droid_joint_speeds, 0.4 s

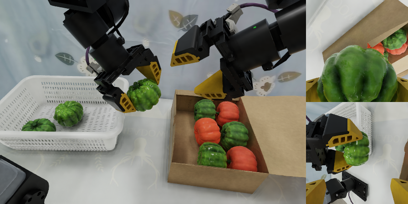R joints 26 60 56 -47 -33 41, 205 -29 232, 23 72 -65, 5 -68 -73, 69. L joints -18 79 62 -61 33 -73, 226 59 163, 0 -57 -82, 78 -51 36, 72. Camera -70 16 405, 75 5 -66, 9 -99 3

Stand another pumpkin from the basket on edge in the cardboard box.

[0.00, -0.01, -0.01, 0.01, -0.01, 0.01, 0.25, -0.08, -0.03, -0.07, 0.19, 0.04, -0.27, 0.35]
